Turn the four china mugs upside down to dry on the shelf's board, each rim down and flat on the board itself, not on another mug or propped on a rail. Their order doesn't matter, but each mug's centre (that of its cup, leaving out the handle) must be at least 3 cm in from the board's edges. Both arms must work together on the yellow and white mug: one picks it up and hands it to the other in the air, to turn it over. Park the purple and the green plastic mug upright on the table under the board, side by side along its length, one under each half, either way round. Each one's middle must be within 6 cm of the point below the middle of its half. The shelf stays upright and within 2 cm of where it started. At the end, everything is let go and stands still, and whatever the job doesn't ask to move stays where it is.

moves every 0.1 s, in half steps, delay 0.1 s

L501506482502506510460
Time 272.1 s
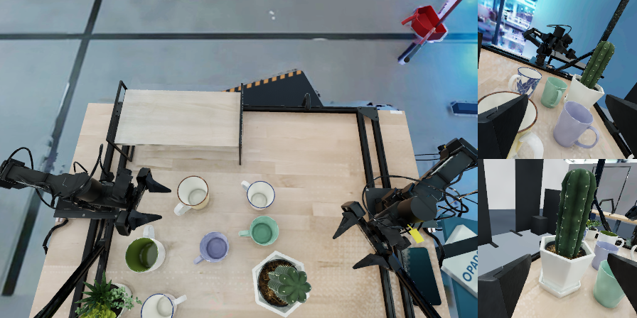C569 R561677253415507448448484584080 L448677284599503486489462408080

L502510463503514520460
L501514446506520528466
L501516441509520531485
L498516432511522532495
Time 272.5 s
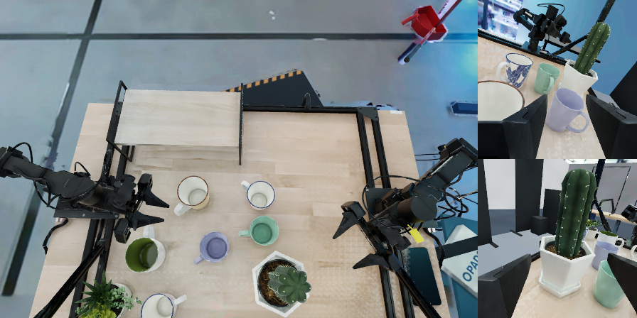C569 R561677253415507448448484584080 L448679274594521475483464408035

L498516432511520532500
L498518429511520532500
L498520429511520532500
L497518431511518532500
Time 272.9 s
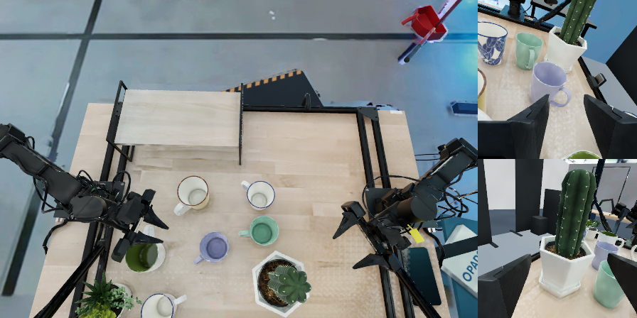C569 R561677253415507448448484584080 L447683261583544465479467408035

L495520429512516531500
L494518431512514528500
L494518431514514529500
L494516436514512529500
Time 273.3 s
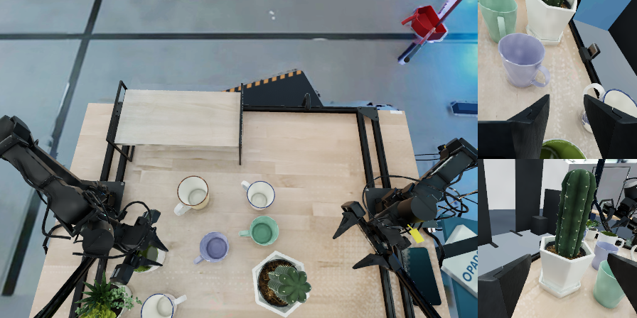C569 R561677253415507448448484584080 L446688247567564462476471407035

L496514441512510528500
L494514451513510527500
L496512458513510524500
L497508477509504514500
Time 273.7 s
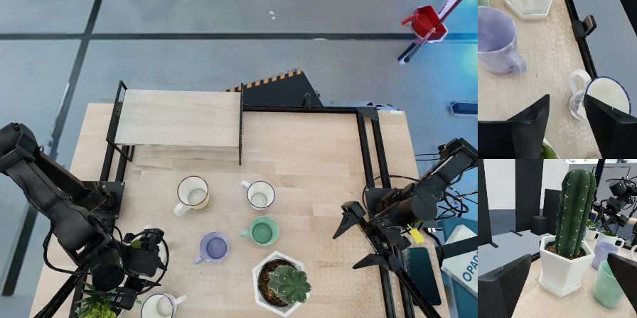C569 R561677253415507448448484584080 L445691237551579465475474407035

L497508480509504514500
L498508479512506517500
L497506483509504514500
L497506486509504514500
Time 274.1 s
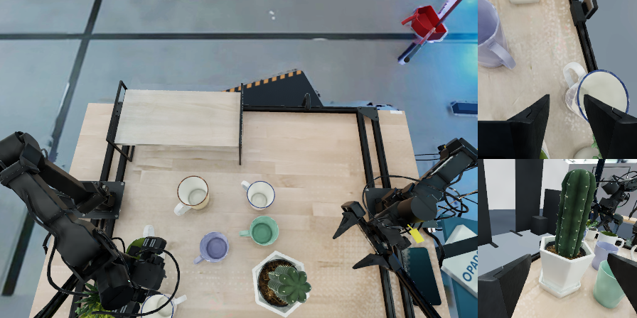C569 R561677253415507448448484584080 L445692233542585468474478406035

L497506486512504514500
L495504487510506512500
L494504492509504511500
L496504493510504512500
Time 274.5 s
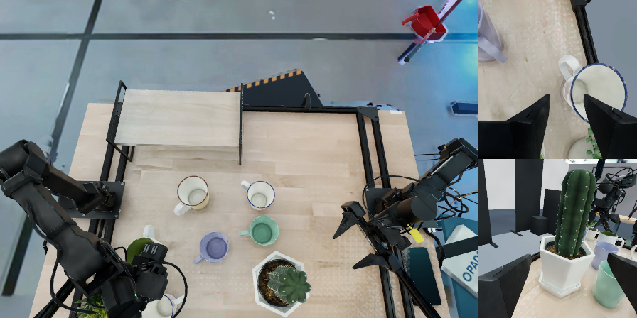C569 R561677253415507448448484584080 L444693231533590473473482405035

L497506492512504514500
L497502494506504508500
L497502494507504510500
L497504494510504512500
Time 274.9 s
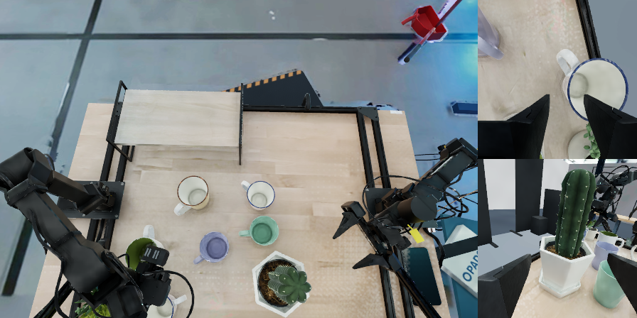C569 R561677253415507448448484584080 L443694229526594478471486405035

L497504494510504510500
L497502497504502504500
hold
hold
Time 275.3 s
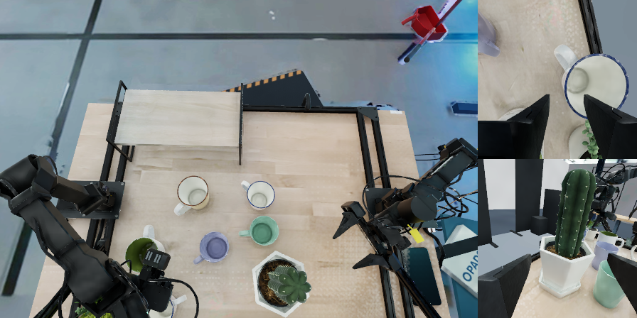C569 R561677253415507448448484584080 L443694228521596482470488405035

hold
L506514494500498500500
L511526488501494501500
L511532491
L508528494
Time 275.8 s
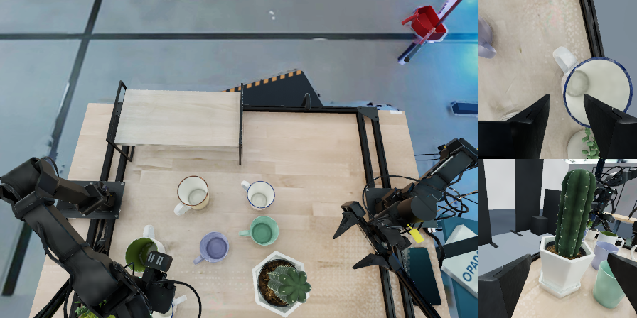C569 R561677253415507448448484584080 L444698227521596483473489404035

L506518497
L503516497
L503516497
L503514497
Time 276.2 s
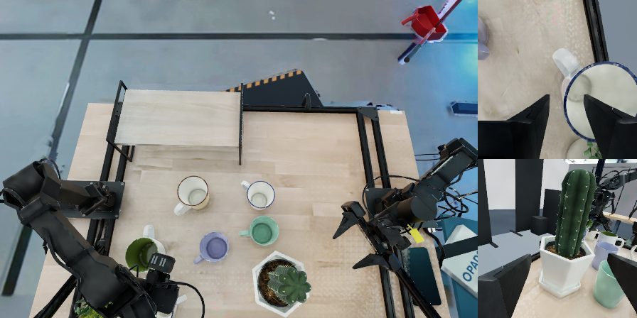C569 R561677253415507448448484584080 L445702226521596483473489404035

L501510499
L503512500
L501510499
L501508499
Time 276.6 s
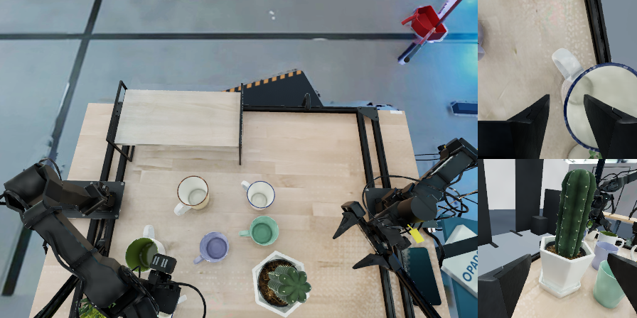C569 R561677253415507448448484584080 L445704226521596483473489404035

L503506500
L501508499
L500508500
L501504499499500499466
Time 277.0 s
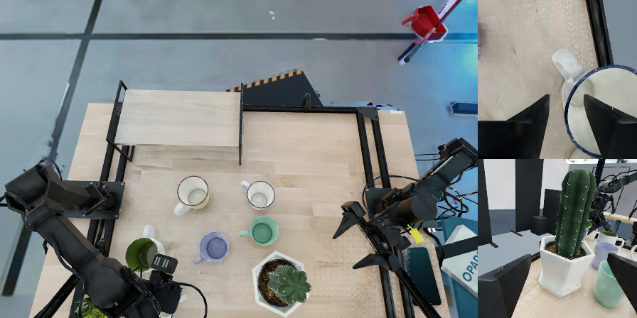C569 R561677253415507448448484584080 L446705226521596483473489404035

L500502500500500500466
L501500501500500500478
L500500500500500500494
L500500500500500500494
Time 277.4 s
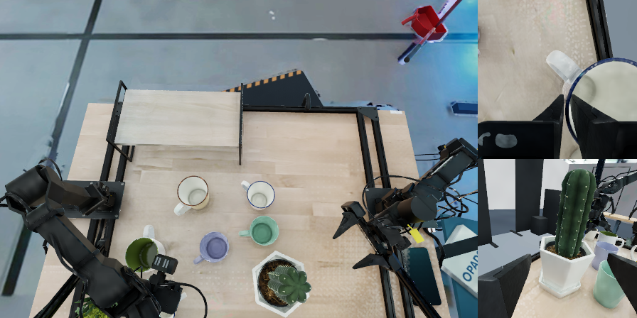C569 R561677253415507448448484584080 L446705226521596482473488405007

L500500500500500500494
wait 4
R482480510492508500500 L500472503
R464458521483516500500 L500442503
R448438531476522502500 L507420515495498490494
R443436534475524503500 L514414529494496483494
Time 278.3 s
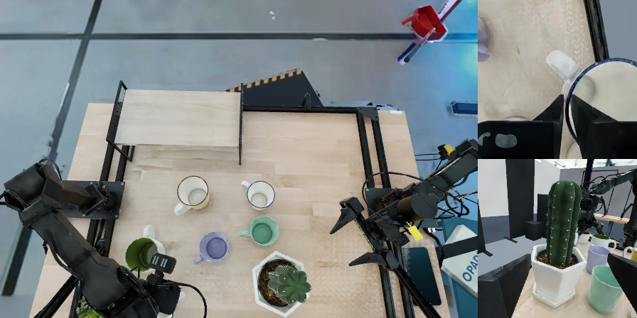C569 R555670256410501456456492589080 L446697227522596482473489404007

R442436535473524505500 L520420549492492476494
R443440531473520505500 L523428563491488472494
R443444531475518503500 L523434569491488469494
R443448531477518503500 L524436567489488468494
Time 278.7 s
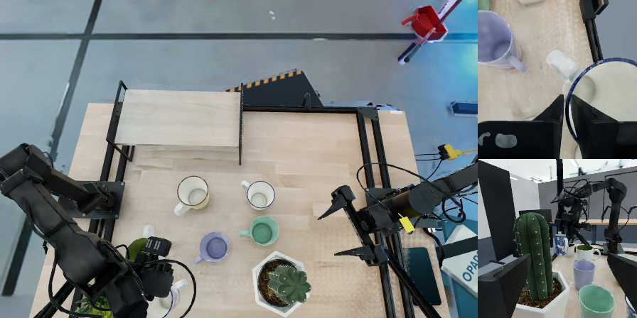C569 R543659263405494470470507595080 L450682238540589480477488403007

R450458527480516503500 L521442562491490469494
R457460525482514505500 L520444557491490472494
R468472519486510503500 L514454546494492478494
R468470519486508506500 L512456545494490478494
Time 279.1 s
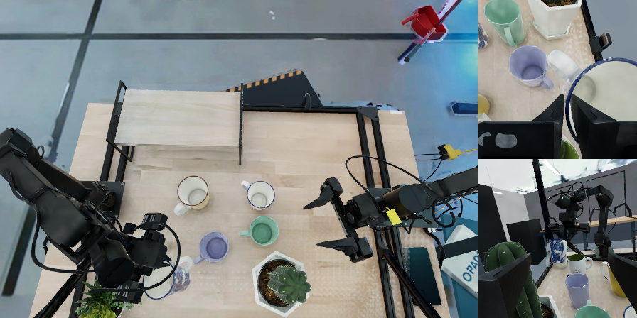C569 R534651268403488480478519596080 L454672250558579478481487403007

R465470519486508506500 L514452549492490476494
R469472518487508505500 L512454545494492478494
R469474515487508505500 L512452545494490478494
R465472519485510505500 L513450548494490475494
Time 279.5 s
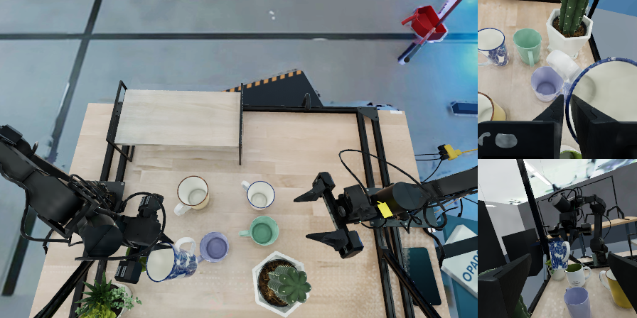C569 R528646271402484487483526595080 L456663259570569479485486402007

R468472519486510506500 L511454546492490476494
R468474519486508506500 L511452546494490475494
R465474519486508506500 L510450551495488473494
R469476518487508505500 L510454545494488478494
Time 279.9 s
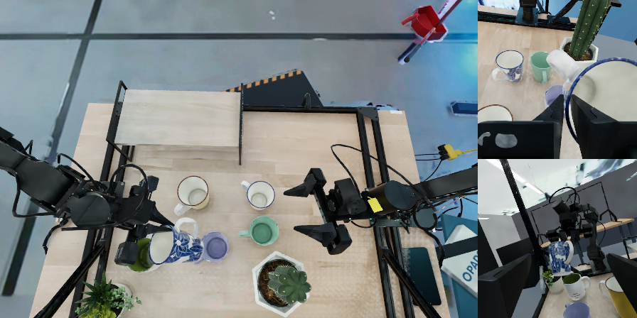C569 R521641275402479495488535593080 L459654269582555483490484402007

R468476519486508506500 L508452544495488476494
R464474521485508507500 L507448548494488472494
R471474516487506507500 L505456541495490476494
R468476519485508507500 L505456541495490476494
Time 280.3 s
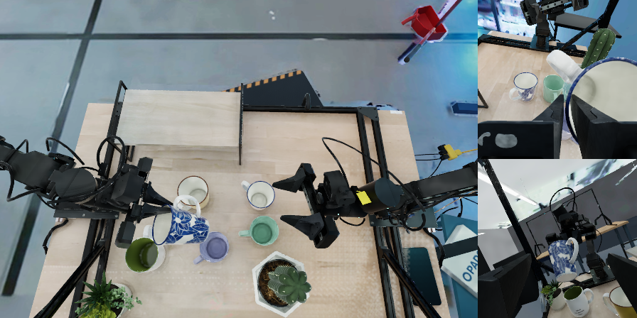C569 R514636279403475502491543590080 L461645278591540489496482402007

R461472521483510509500 L504448545494486472494
R469476518485508507500 L502458538497488477494
R471476519485510507500 L501456540495488476494
R462472522481510512500 L503450547495488470494
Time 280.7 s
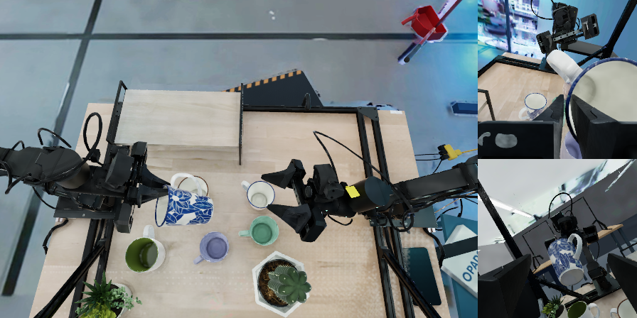C569 R508632282405471510494551586080 L462638286596526495501479402007

R474478516485508510500 L501462534497490477494
R476482516485508507500 L501462534495490476494
R472480515482510510500 L501458540495488470494
R479486510487506507500 L499466533497490477494
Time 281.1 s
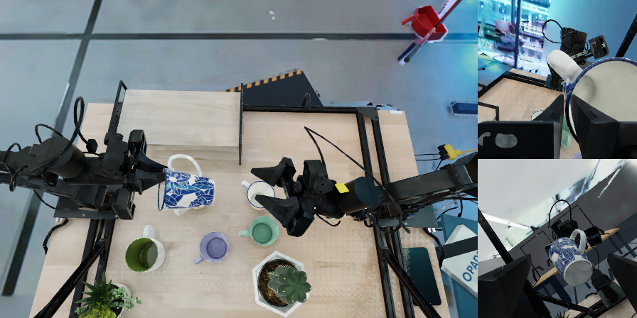C569 R502627286408466521495561579080 L463630294600508504505476403007

R483488512486506509500 L499466524497492477494
R482486510485508510500 L501468528495490473494
R485490510487506507500 L498472526495490476494
R488488510486506509500 L499476521497490477494
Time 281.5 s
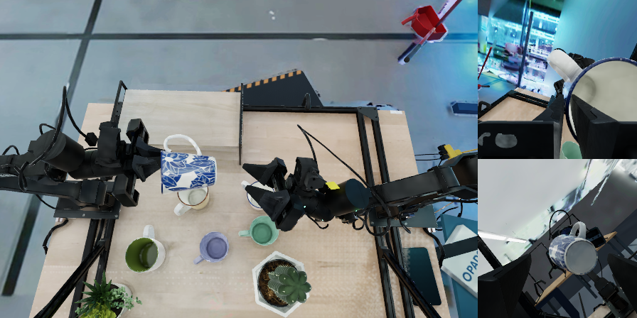C569 R499625288412463529495568573080 L463624299599492510507472404007

R485490507483508509500 L503480520497490477494
R487492507485506507500 L505484515498492482494
R490492507486506509500 L505486513497494483494
R490492507485508510500 L509490511497494486494
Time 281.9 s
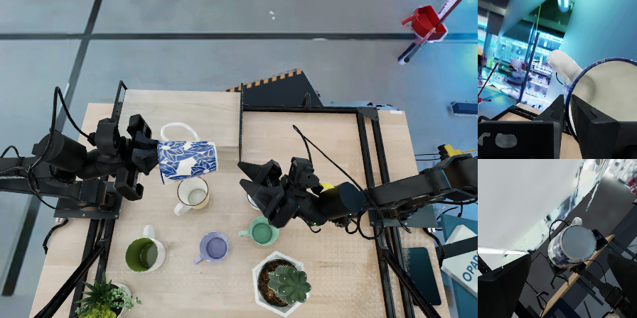C569 R496624289415462536495574567080 L464622303597480516509470405007

R492494506486508509500 L507492510497494489494
R494494506486506509500 L506492506498494490494
R493494504486506509500 L506496506498496490494
R493494504483506509500 L506496506498496490494
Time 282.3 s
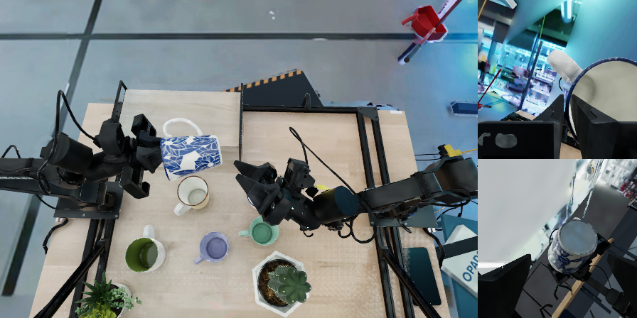C569 R494622291419461544493581559080 L466621304594474520511468406007

R493496504481508512500 L506496506498496490494
R493496504479510513500 L507496504500496492494
R496498504485508510500 L506496506500496494494
R499500501493502504500 L500494503
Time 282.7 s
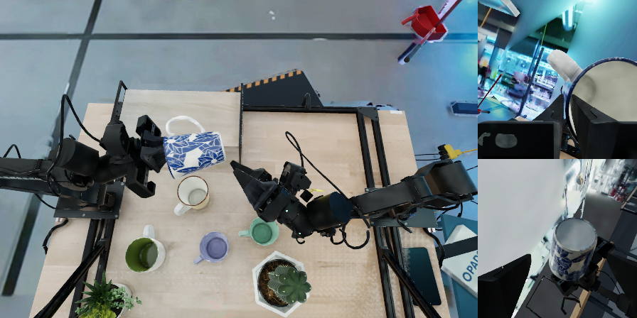C569 R493622292425461554490587549080 L468621305593469522512467406007

hold
hold
L499496499
L499496499
hold
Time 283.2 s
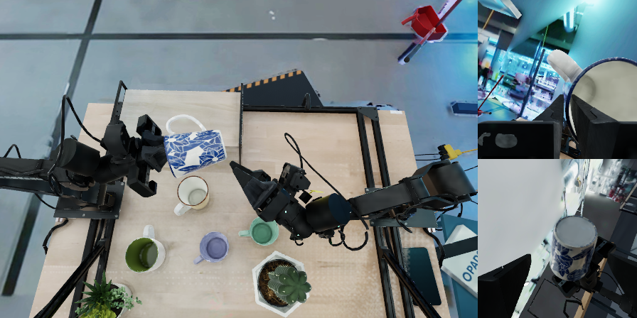C569 R493622292425461554489587548080 L468621305592469523512467407007

hold
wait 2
R488500516489500497500
R475500529474500498500
R470494532479502499500
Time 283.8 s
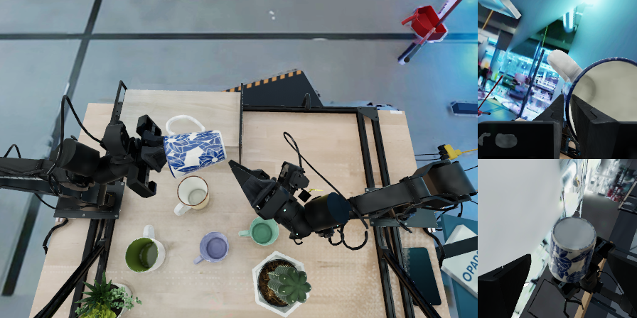C569 R491622294425466556491590542080 L468621305592469523512467406007

R470490526493502499500
R482492513
R488494510
R483494512
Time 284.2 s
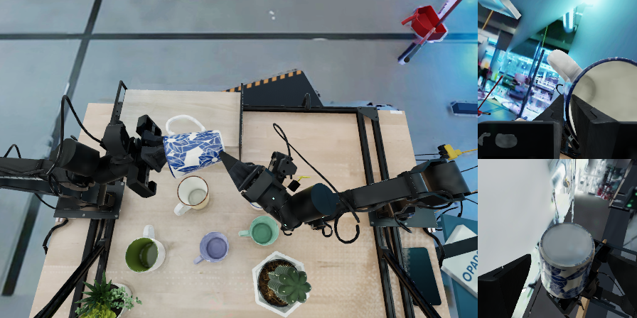C569 R487620298425468558491592539080 L468621305592469523512467406007

R486494509
R489496509
R489494509
R489496509
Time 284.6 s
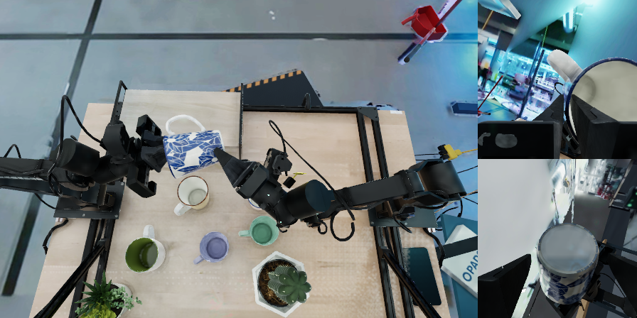C569 R484619300425468558491592539080 L468621305592469523512467406007

R490498507
R493496504
R493494504
R490498507
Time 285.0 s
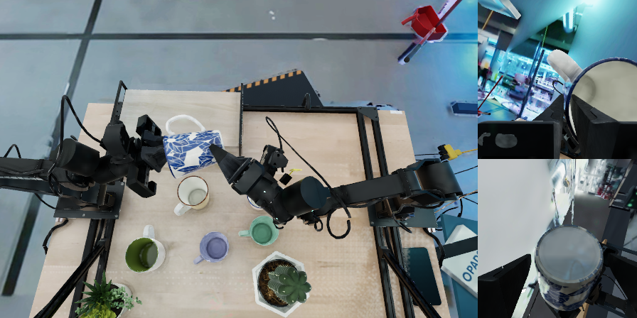C569 R482619301425468558491592539080 L468621305592469523512467406007

R492496506
R494498506
R497500500499500501460
R499502501500500500460
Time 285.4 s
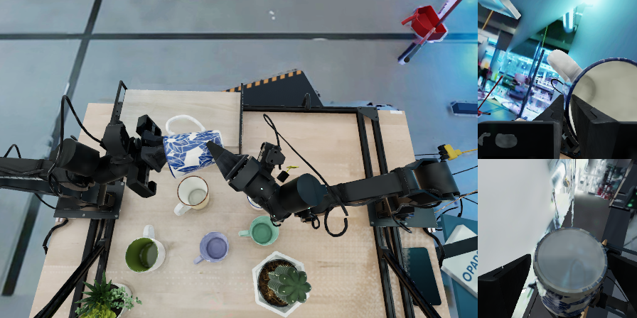C569 R481618302425468558491592538069 L468621305592469523512467407007

R500500500500500500460
R500500500500500500460
R500500500500500500460
hold
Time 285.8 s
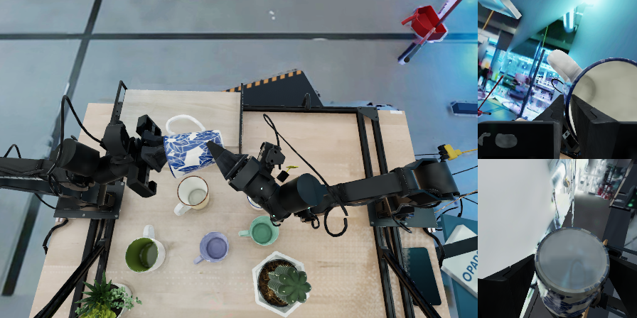C569 R481618302425468558491592538069 L468621305592469523512467407007

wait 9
L500500500500500500530
L499500501500500500530
L500500500500500500524
R503492500 L503508500500500503506
R503492500 L503506500
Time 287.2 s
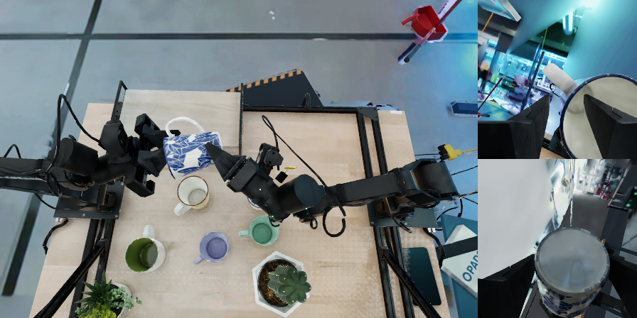C569 R481619302425469558492592538069 L467620305592468523511466406035

R500496500 L503504500
hold
hold
hold
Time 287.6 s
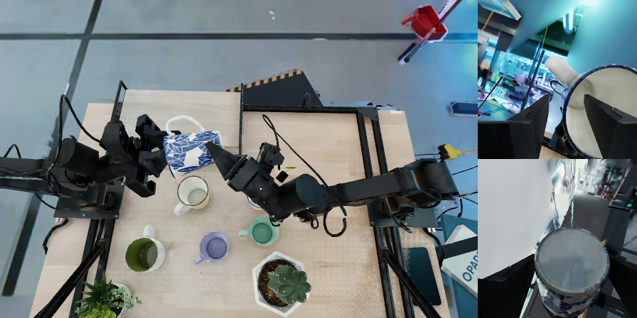C569 R481619302425469558491592538069 L467620305592468523512467406035

L484506496
L466510492
L452520487
L445522489
R496510510504498493490 L444530483497502503500
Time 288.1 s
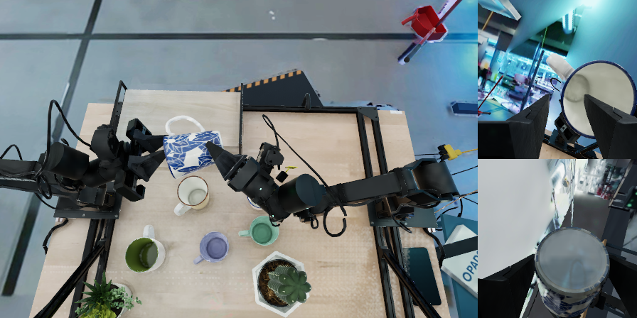C569 R481619302425469558491592538069 L459623303592468522511466406035

R492518520509496484490 L446534482496502507500
R490526531514496477490 L472546474491506521500
R490528534515496476490 L494554469488510530500
R488532536515494476490 L502558466485510536500
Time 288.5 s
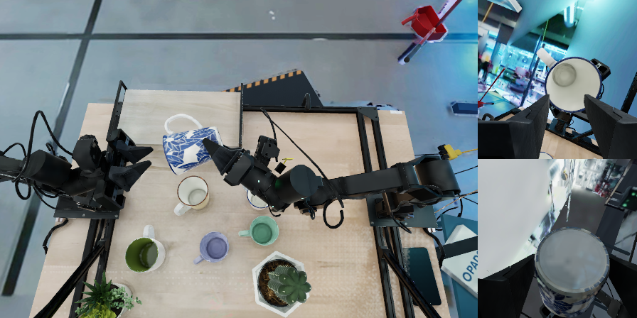C569 R479623308420475554503589545069 L451630298596479521512462408035

R487532534515494476490 L505560463485510536500
R488534536516494474490 L503558462485510536500
R491530536515494476490 L503562462485508536500
R491530533513494474490 L500560459488508536500
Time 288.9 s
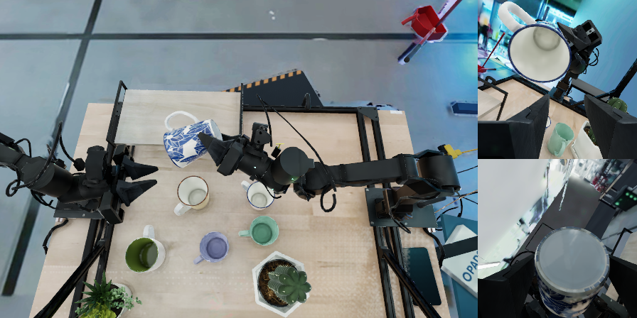C569 R477630315414484548515582555069 L452643290599505514515457411035

R491532536513496474490 L498558459488508536500
R492528534515494476490 L496558458488506536500
R492530537515494476490 L495558456490504534500
R492532537513494474490 L493554455490504534500
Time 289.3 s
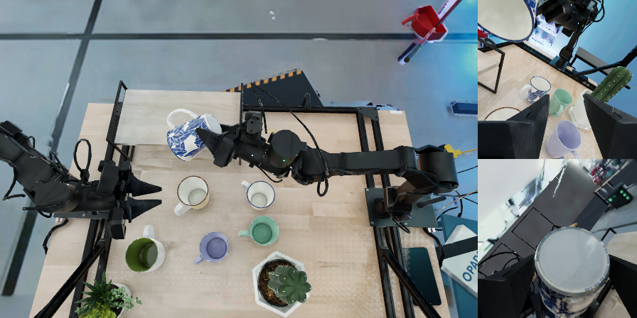C569 R475636322410495543527573563069 L451655282595530509522454414035

R492532537513494474490 L492554456491504533500
R494532536515492476490 L488554455491502533500
R494530533515492476490 L486556454491500533500
R494528536515492476490 L485552452491500533500
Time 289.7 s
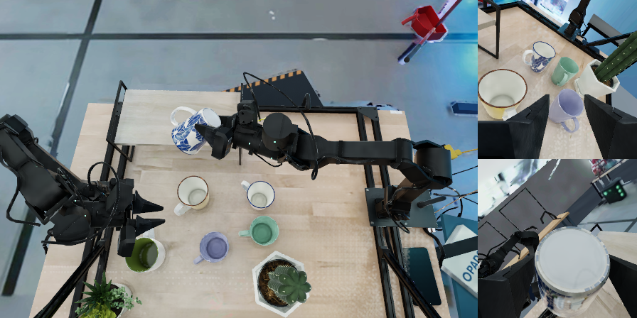C569 R474643329408508538535561571069 L449667272585553505532457416035

R494528533515492476490 L485550452491500533500
R497530533515492476490 L482550452492498534500
R498528531515492476490 L479550452494498536500
R498524528514492477490 L477548451492496537500
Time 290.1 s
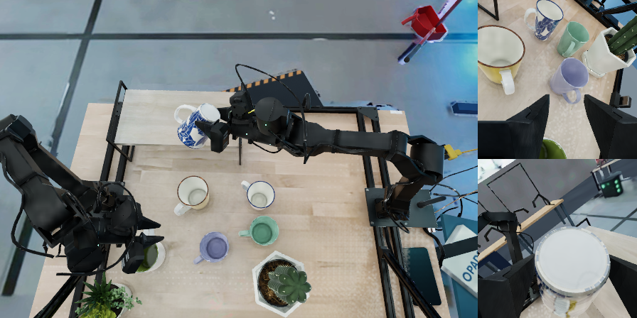C569 R473650336408520534540547579069 L445677263570571504543462418035

R496522524514492477490 L477548451492496537500
R498520520512492478490 L478542457492494534500
R498520520512490478490 L478538460494494533500
R498516517512490478490 L481532465497492533500
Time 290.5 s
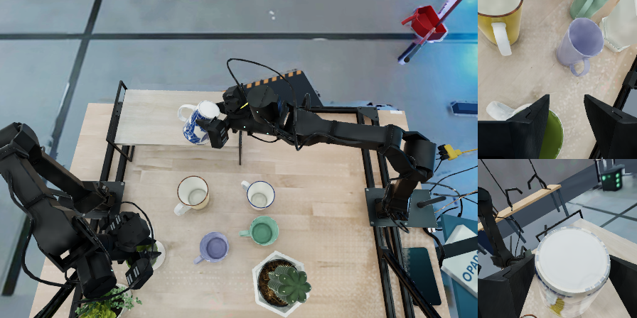C569 R473654340410531531541534585069 L441686255550586502555470422035

R499514516514490480490 L484526471495492531500
R500508508508494488490 L490514482496494518500
R500506508510494487490 L491512486499494518500
R499506510511492483490 L491512483498494523500
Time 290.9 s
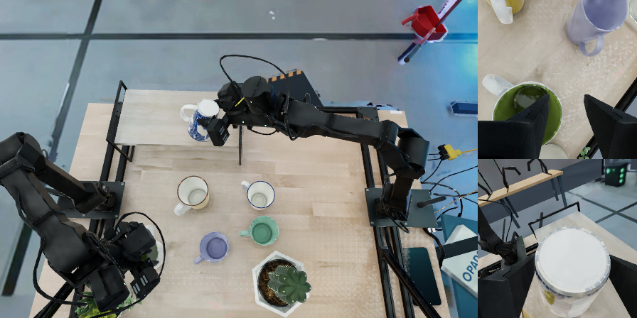C569 R472656342412539528539524589069 L439690250536593503563478425035

R499504507510494487490 L494510489498496517500
R500506506510494487490 L494508489498494517500
R500510506509492484490 L493510490498494520500
R500504506508492486490 L493508490498494520500
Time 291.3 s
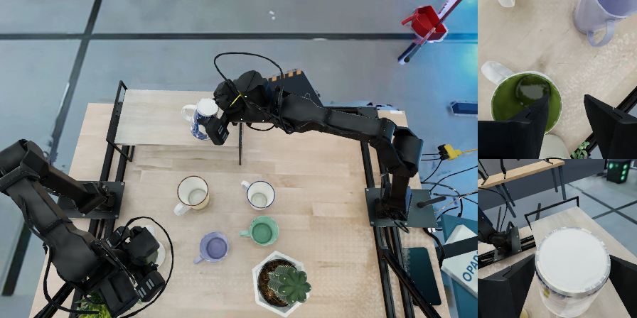C569 R472658344415546526536513592069 L437692248522598503569487429035

R502506504507494487490 L494508492499494518500
R500504503508494488490 L497506492498494517500
R502504504508492488490 L496506493496494518500
R500502503504496493490 L497504497497496511500
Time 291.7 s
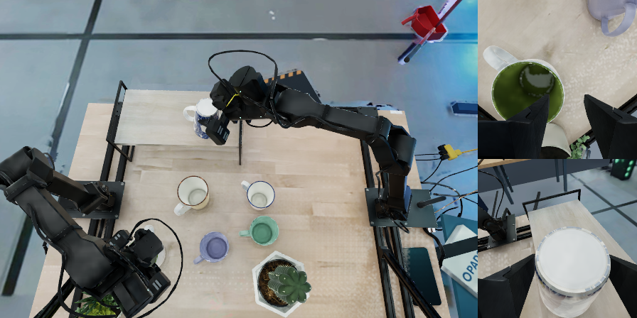C569 R473659344418552525532505595069 L436694246509600502573495432035

R500504503504496493490 L496504496499496513500
R501508501507494490490 L494506494499494516500
R503504503507494490490 L497506494499494516500
L500502497499498507500
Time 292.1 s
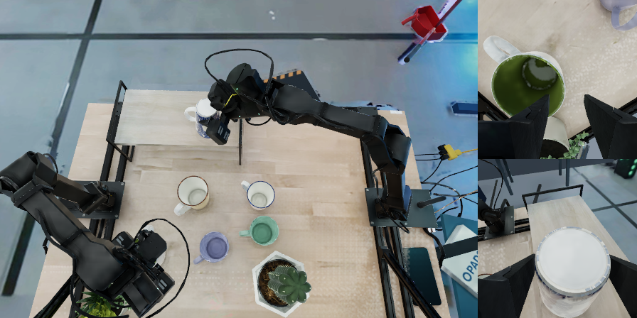C569 R473660345421556523528500596069 L435695246499600501576501435035

hold
hold
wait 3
R497508500500504503490 L496516496500502500500
R494516500499508504490 L493534493500506500500
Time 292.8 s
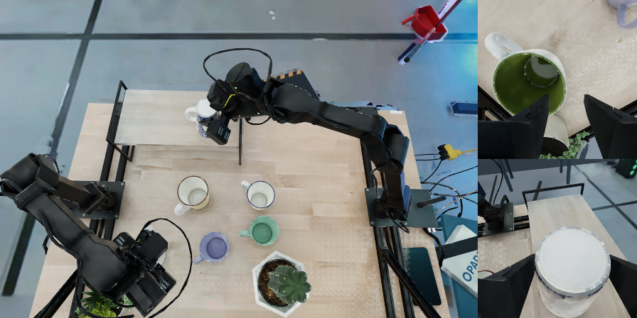C569 R473660345421556524528500596069 L435696246499600501576502435035

R494520500497508503490 L493540496
R497518500499506501490 L499536499
R500516500 L500530500
R500516500 L500526500
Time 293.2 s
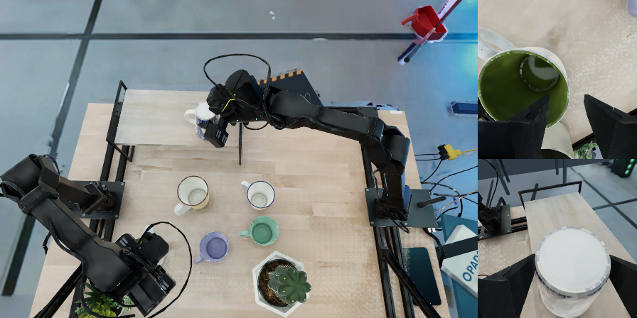C569 R472664345421555527533501595069 L434703245499600501574501433035

R501508501 L500516500
R500504500 L501514501
R500508500 L500514500
R500506500 L500512500
